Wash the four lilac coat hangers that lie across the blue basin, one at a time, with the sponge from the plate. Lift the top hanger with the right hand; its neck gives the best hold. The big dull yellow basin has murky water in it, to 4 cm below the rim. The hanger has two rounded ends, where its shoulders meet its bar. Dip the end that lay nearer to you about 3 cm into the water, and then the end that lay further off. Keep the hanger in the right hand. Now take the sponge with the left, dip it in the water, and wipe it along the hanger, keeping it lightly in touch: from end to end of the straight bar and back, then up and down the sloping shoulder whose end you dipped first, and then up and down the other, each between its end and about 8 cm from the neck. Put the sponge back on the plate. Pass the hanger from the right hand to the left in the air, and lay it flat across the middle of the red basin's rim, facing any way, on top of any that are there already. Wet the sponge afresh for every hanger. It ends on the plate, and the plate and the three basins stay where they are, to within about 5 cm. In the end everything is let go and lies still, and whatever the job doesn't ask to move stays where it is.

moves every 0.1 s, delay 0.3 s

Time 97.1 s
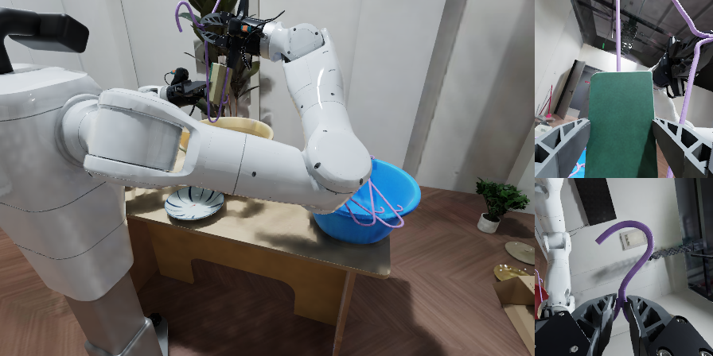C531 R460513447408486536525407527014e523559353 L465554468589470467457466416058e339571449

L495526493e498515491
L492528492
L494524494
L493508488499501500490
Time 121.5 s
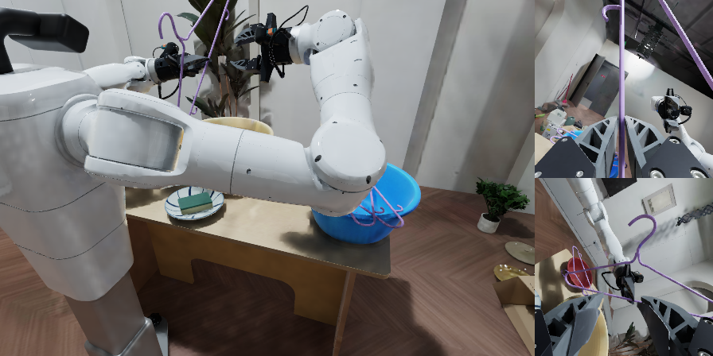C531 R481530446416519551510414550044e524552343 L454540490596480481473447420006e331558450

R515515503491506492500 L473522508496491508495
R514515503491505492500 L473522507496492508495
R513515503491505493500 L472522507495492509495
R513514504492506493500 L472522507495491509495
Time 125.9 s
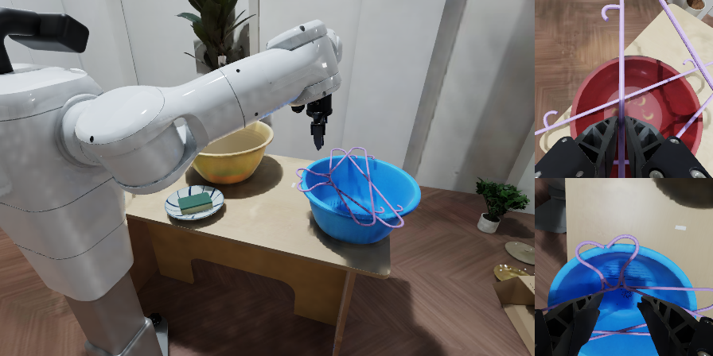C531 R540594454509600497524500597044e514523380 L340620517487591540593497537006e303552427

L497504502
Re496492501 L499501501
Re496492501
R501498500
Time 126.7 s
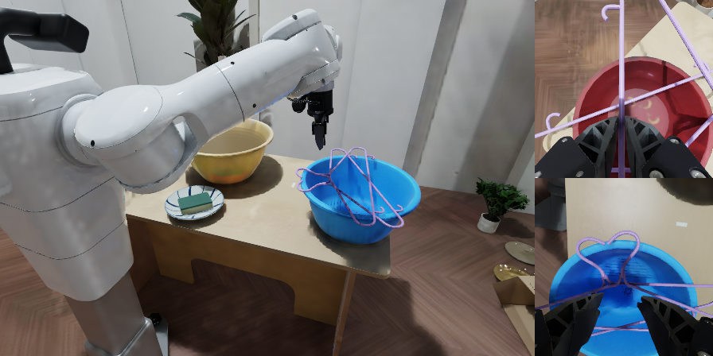C531 R541593454510599497524500597044e513520381 L338622519484591538592500540006e304554429

R504538495500500500490 L498535498
R504539494 L498534499
R504538495 L499528499
R504538495500501500500 L498522498
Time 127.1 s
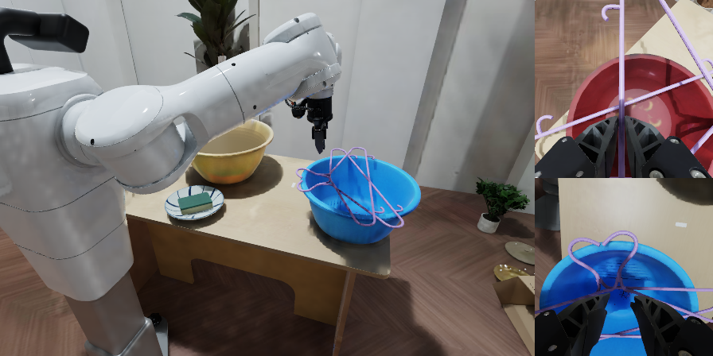C531 R541600455510599499523498597029e513522381 L338628519484591539592499540006e305555430

R504531496 L499514498
R503525495 L499509498
R502516497 L500505499
R502511498 L500503500
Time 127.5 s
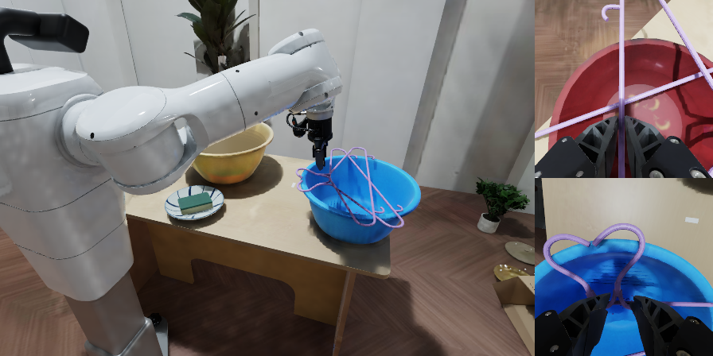C531 R542613454511599501524497597029e515527381 L338637519483591539592500540006e306558431

R501506499500500500472 L500501500500500500519
R501503499500500500472 L500501499500500500519
R500502499499500500486 L500501499500500500515
R501501499499500500487
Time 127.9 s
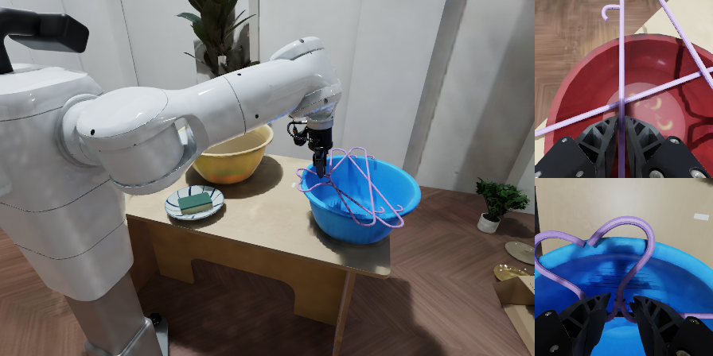C531 R543619453510599500524497597015e515529382 L338639519483591539592500540009e306559431

R500501499500500500487
R500501499500500500487
hold
hold
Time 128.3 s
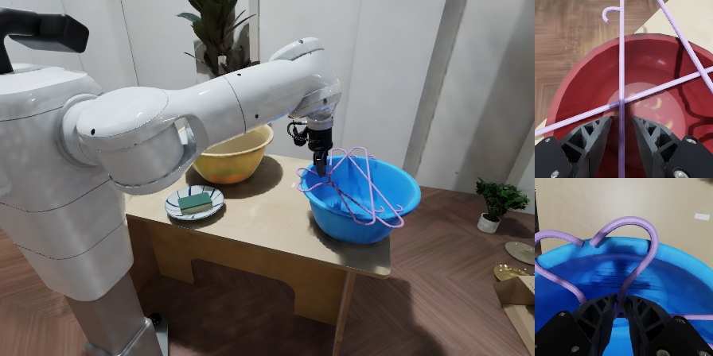C531 R543619453511599500524497597014e515530382 L338639519483591539592500540024e306559431

hold
L500493500
L500486500
R500492499 L501476501
R500484499 L502470500
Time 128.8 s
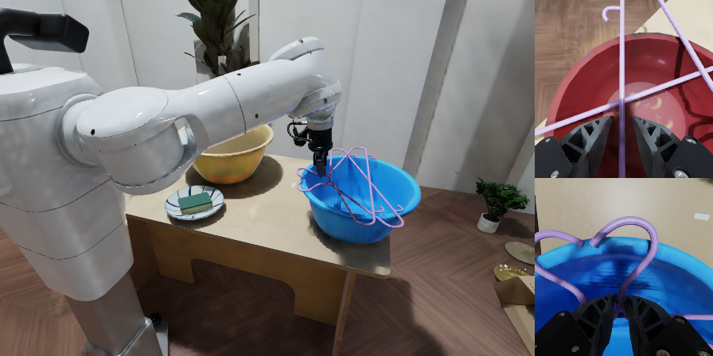C531 R543619453511599500524497597014e515529382 L338639519483591538592500540024e306558431

R499472504 L503467499
R497464506503501500490 L504466497
R493462511505501501490 L504467496
R490463514505502502490 L504467496
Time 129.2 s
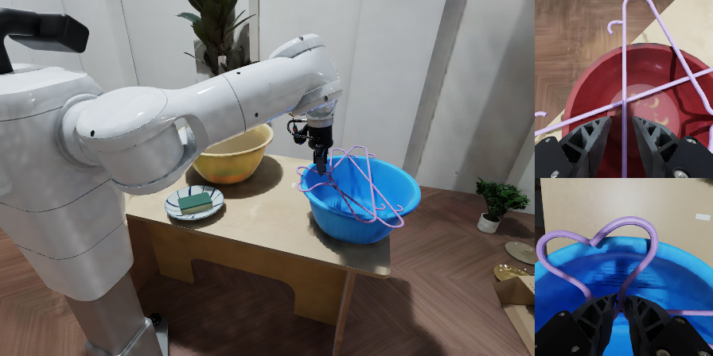C531 R543616452510599499524499597014e515528381 L338631518483591538592501540024e305556429

R487466517506502502490 L504467496
R485467520508502502490 L505466496
R482469521508502502490e495484499 L505467496
R481471521508502503490e494485500 L504467496
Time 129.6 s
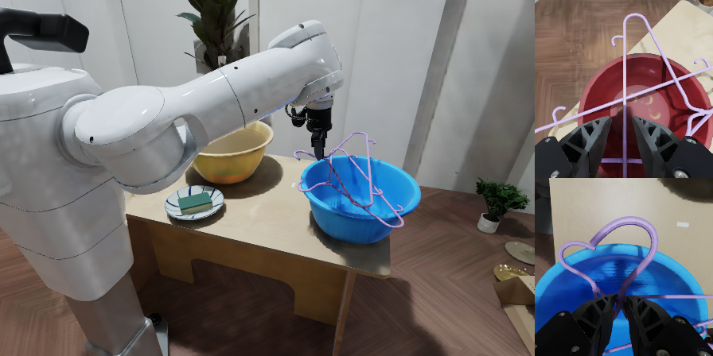C531 R539602456508600504527494596014e514522380 L339617515483591538592501540024e303552428

R482471521508502502490 L503479499
R483472521508503502490 L502491502
R481471522508502502490 L501498501
R480472522508502503490
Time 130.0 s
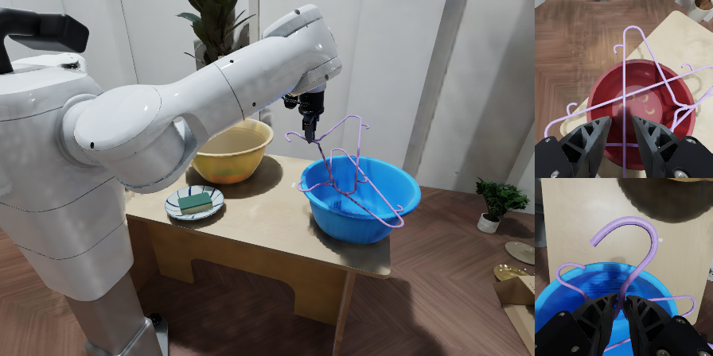C531 R533592463505599512530487595014e513518379 L340607513483591538592500540024e302550427

R480471522509502503490
R480471522509502502490
R480471522508502502490
R479472522508502503490
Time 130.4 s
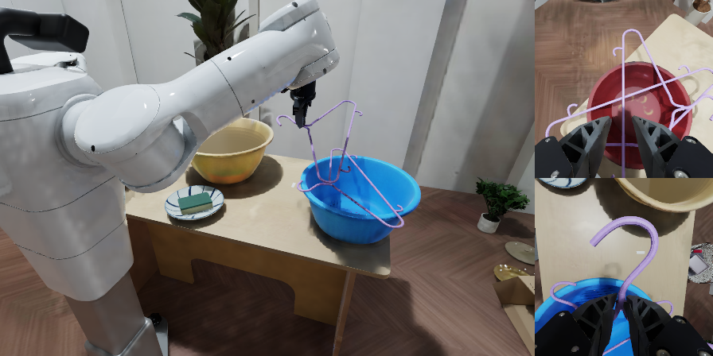C531 R526583470501598521535479592014e511515379 L340606513483591538592500540024e302550427

R481471522508502503490
R481471522508502503490
R480470522509503502490
R480471521509503502490
